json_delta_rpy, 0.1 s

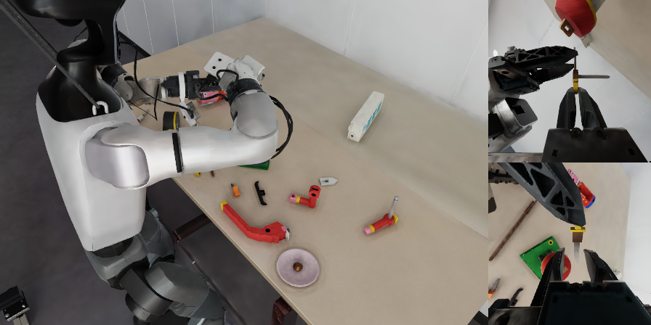R 338 55 149, 35 53 -77, 83 20 52, 31. L 315 97 173, 93 -37 -6, 26 74 -62, 6. Camera -66 -547 624, 40 61 -69, 83 -56 0

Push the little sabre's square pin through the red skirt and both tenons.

{"right": {"position": {"x": 0.5, "y": 0.6, "z": -0.9}}, "left": {"grip": 0.00}}
